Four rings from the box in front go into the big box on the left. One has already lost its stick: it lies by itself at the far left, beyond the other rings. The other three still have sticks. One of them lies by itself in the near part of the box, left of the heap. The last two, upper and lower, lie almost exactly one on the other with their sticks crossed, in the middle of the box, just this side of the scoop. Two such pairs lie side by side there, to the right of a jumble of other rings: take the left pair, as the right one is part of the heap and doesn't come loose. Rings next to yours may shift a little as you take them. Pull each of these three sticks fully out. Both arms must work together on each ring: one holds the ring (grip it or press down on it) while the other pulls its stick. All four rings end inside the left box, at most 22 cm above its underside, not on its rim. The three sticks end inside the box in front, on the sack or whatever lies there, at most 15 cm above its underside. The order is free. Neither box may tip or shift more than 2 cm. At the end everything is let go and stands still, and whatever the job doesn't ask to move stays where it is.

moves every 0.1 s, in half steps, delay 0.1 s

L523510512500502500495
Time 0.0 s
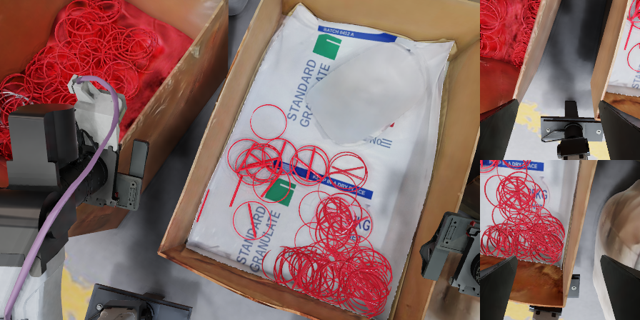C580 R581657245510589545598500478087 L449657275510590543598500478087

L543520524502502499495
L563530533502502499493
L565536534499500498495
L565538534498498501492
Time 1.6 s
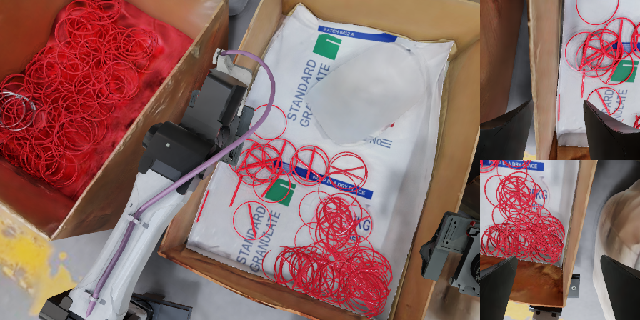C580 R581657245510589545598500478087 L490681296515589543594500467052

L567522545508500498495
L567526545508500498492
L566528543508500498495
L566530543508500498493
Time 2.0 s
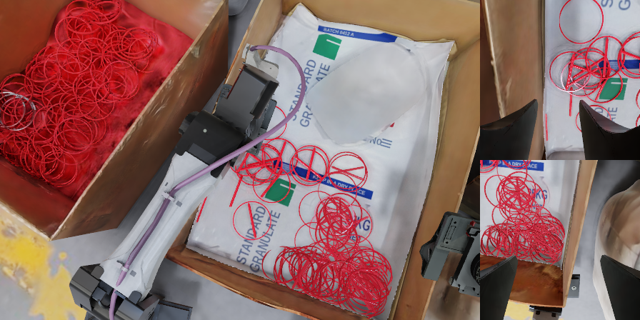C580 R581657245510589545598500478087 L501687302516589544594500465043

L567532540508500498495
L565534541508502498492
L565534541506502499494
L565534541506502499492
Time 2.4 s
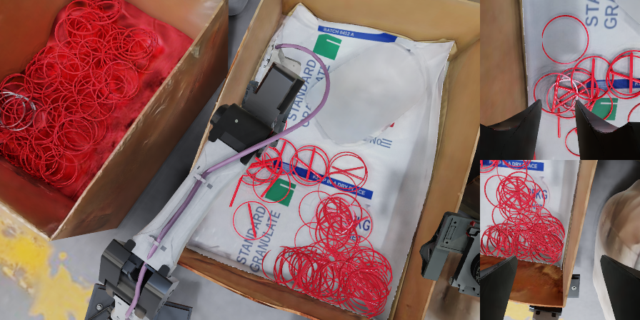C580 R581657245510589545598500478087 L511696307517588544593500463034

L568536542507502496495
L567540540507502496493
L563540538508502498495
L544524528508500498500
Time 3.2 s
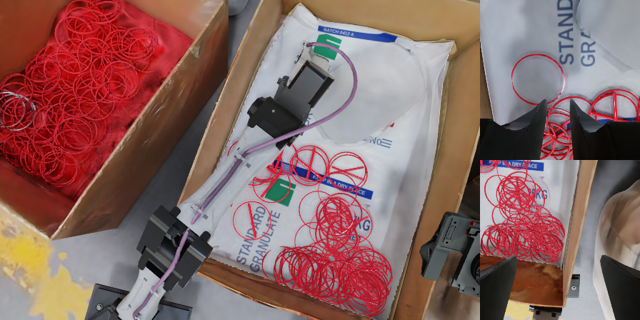C580 R581657245510589545598500478087 L526709317522585548592499460024

L505546497
L504544495
L502538496
L502536496
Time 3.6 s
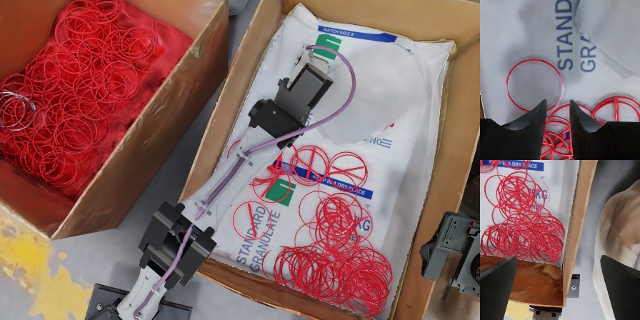C580 R581657245510589545598500478087 L526713317521585548592499460024

L503534498
L502534496
L502534496
L502530496
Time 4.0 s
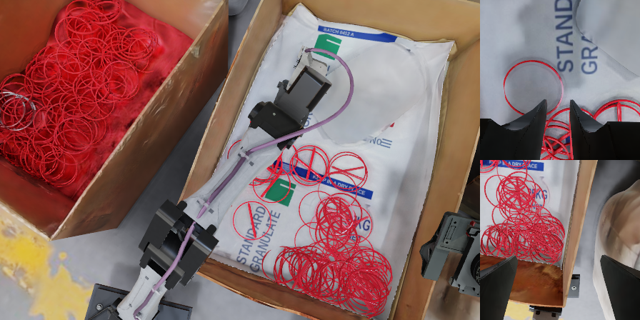C580 R581657245510589545598500478087 L526716317521585548592499460024

L502524496
L503518498
L503518498
L503516498
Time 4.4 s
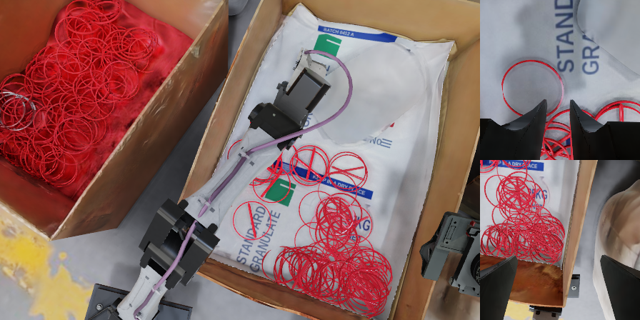C580 R581657245510589545598500478087 L526717317521585547592499460024

L503516498
L505516497
L503516498
L503516498
L503516498
L505516497
L503516498
L503514498
L502510499
L502508499
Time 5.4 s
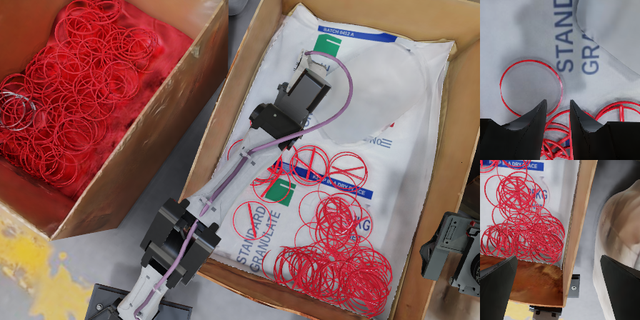C580 R581657245510589545598500478087 L526718316521586547592500460024

L502510499
L502510499
L502510499
L502508499
L502510499
L502510499
L502508499
L502510499
L502510499
L502510499
L502508499
L503536494
L504560491503498501500
L497576483
L493576479
L496550489501498502500
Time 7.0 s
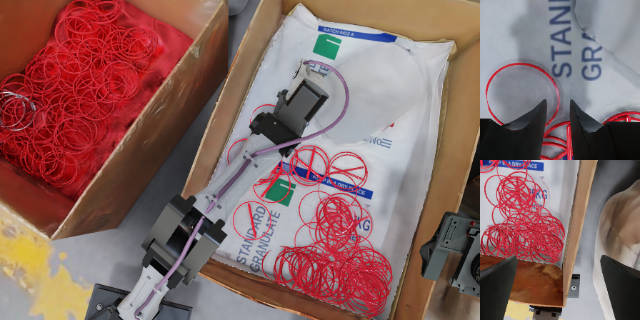C580 R581657245510589545598500478087 L527727315521585549592500460024

L498530497504498500500
L499516498
L496518493
L495518491497498502475
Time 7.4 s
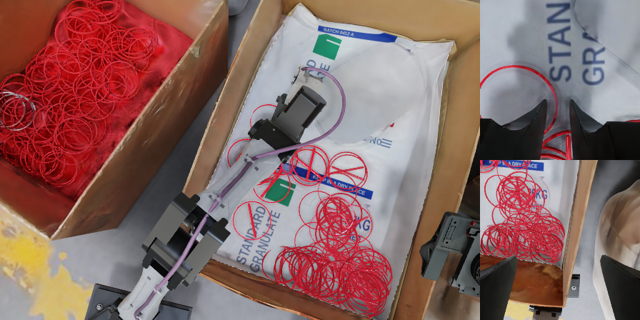C580 R581657245510589545598500478087 L527730316522583551592500460024

L495516491497498502475
L492518491496500505490
L489518493496500505500
L489518493496500505500
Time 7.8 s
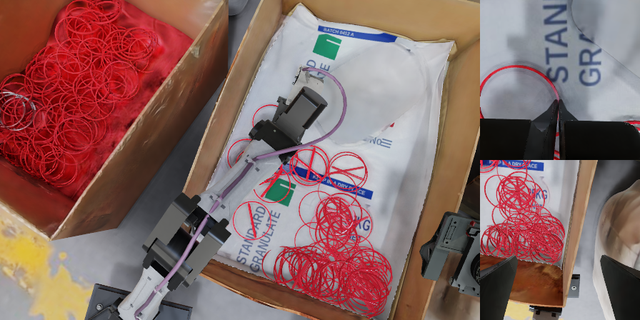C580 R581657245510589545598500478087 L528730316523582552592499461001

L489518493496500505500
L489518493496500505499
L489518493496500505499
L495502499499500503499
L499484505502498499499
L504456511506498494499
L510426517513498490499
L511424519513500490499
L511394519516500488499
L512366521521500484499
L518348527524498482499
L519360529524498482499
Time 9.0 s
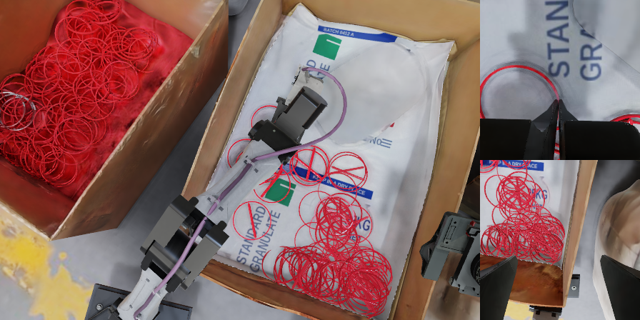C580 R581657245510589545598500478087 L527725315523582552592499461000

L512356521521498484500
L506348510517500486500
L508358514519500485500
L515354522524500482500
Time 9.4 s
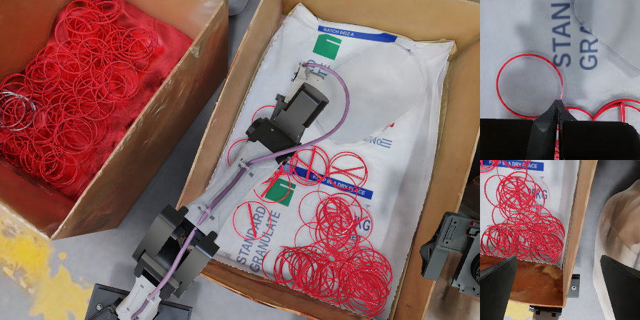C580 R581657245510589545598500478087 L526719313522583552592500461000

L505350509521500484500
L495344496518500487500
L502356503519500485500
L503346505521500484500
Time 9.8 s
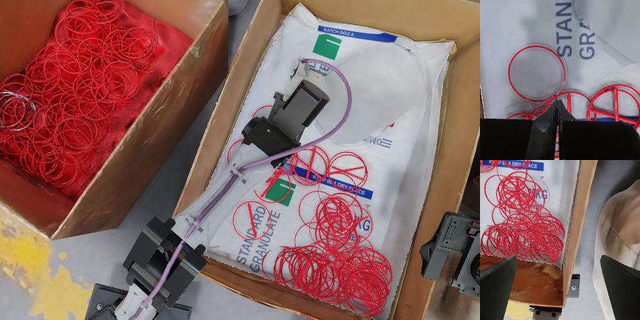C580 R581657245510589545598500478087 L524708311523582552592499461000

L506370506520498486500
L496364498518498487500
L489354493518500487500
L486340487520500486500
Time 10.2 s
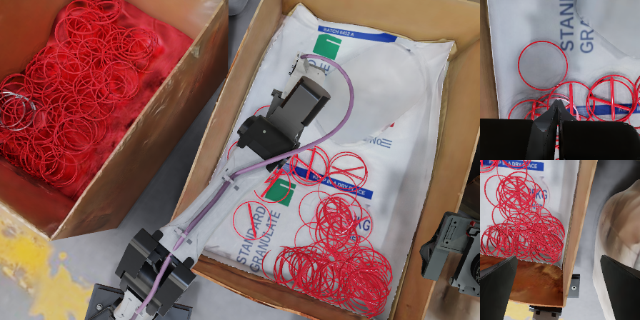C580 R581657245510589545598500478087 L522702309521583551592501461000

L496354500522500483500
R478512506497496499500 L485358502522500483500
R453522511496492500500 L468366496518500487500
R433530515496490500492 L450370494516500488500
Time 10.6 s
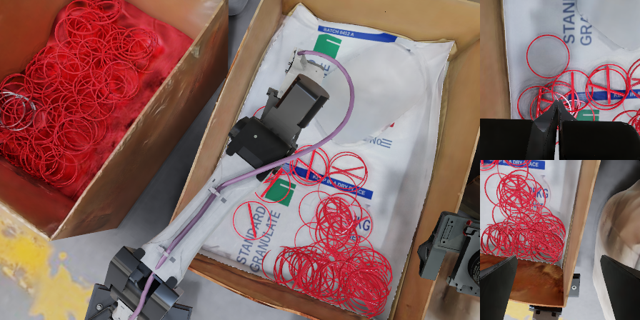C580 R578659246508590543598500482087 L518691305521583552592501461000

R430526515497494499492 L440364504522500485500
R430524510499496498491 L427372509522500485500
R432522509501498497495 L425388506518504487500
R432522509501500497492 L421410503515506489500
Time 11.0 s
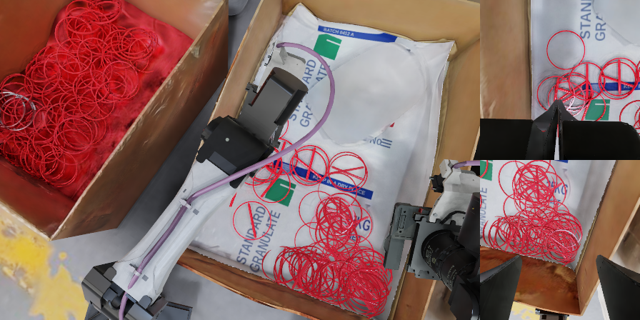C580 R565666249504592539600499491076 L507678306521580557593501464000

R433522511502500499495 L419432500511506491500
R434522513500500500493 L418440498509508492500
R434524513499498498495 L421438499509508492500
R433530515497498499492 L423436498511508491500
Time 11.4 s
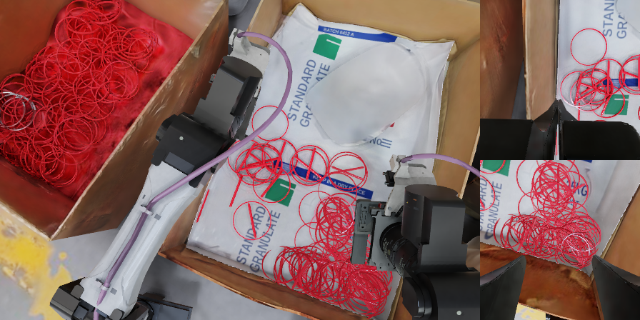C580 R553670251502593538600499497067 L493676308520580557593502465000

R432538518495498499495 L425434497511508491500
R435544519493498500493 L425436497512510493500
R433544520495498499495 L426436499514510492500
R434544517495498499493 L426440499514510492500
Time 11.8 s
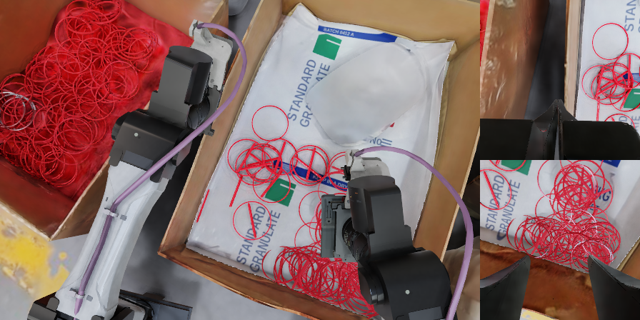C580 R543676253501594535600498502059 L481673309520580557594501465000

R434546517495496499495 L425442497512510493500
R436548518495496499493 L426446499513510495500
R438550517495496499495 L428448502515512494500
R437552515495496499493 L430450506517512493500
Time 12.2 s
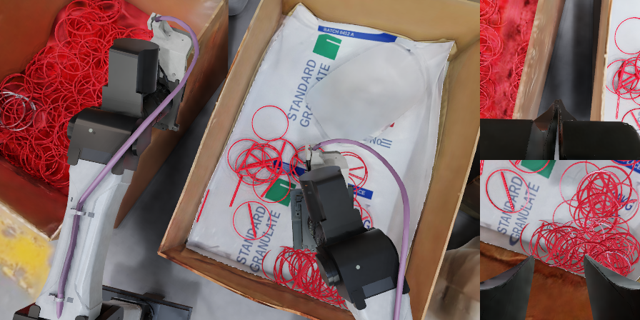C580 R531683256499595532600498508050 L467672311520580556594501466000

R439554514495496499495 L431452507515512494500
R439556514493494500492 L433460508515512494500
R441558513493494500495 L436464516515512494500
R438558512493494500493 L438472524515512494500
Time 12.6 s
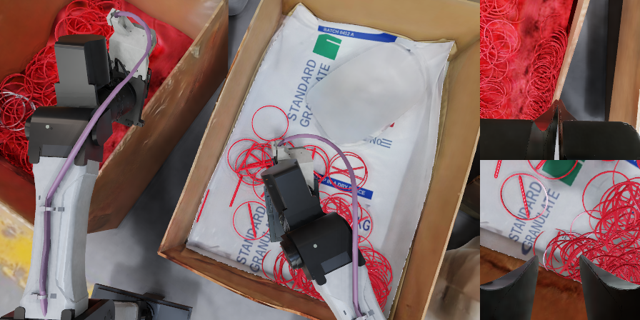C580 R520693259498596528599498514040 L451672313521580557594500465000

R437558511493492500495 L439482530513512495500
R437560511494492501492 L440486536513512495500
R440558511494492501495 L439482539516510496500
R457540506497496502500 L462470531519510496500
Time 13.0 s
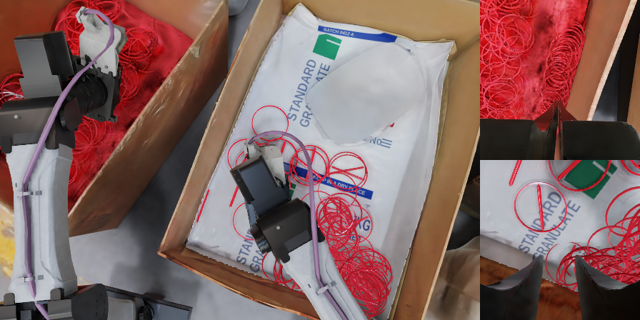C580 R512702261497597525598498520032 L441677315522581555594498465000

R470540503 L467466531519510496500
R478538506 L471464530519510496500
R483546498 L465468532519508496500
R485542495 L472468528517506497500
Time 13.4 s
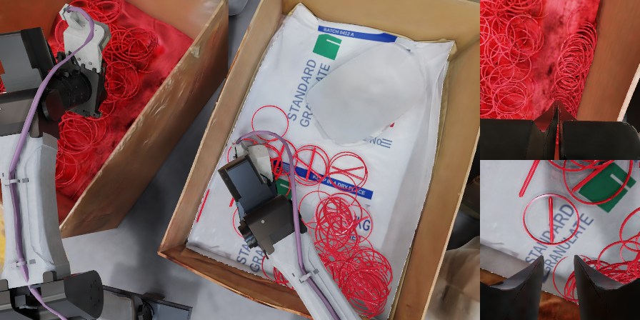C580 R508709262496597525598498521031 L433680318523580555593498464000

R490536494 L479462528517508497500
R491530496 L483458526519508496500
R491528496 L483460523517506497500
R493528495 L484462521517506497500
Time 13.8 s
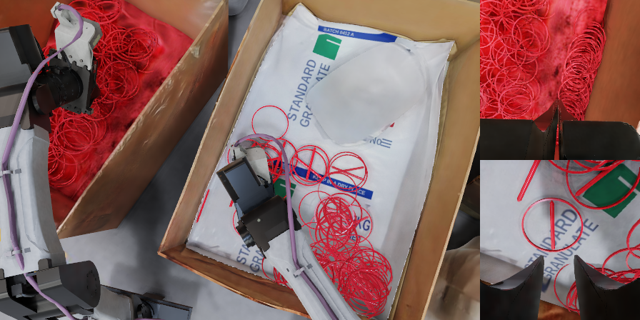C580 R507713262496597525598498521031 L430682320524580555593498463000

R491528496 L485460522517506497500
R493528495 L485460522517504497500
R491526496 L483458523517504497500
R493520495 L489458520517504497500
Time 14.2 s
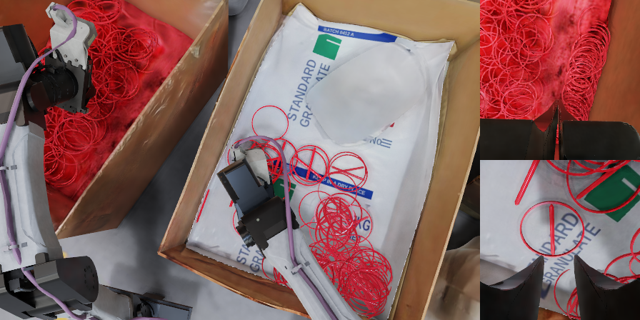C580 R507717262496597525598498521031 L427683321524580555593497463000

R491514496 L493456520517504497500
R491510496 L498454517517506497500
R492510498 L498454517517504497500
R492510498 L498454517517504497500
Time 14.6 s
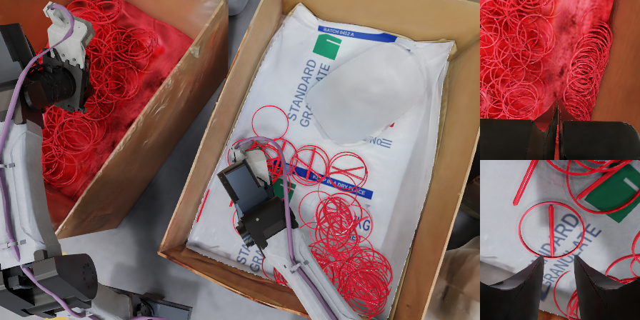C580 R507717262496597524598498521031 L427683321525580555593497463000

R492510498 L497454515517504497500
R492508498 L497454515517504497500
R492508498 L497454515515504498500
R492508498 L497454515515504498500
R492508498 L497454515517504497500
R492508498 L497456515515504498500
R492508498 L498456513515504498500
